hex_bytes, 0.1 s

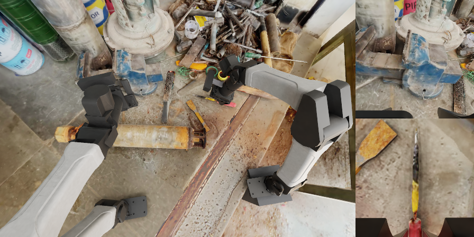R 222 644 332, -25 97 8, 28 0 96, 21. L -211 496 279, -13 43 89, 98 -10 19, 74. Camera 663, 0 94 35, 100 0 0

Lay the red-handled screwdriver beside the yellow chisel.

8517F97B57A982A8ADFE2800800800800800800014
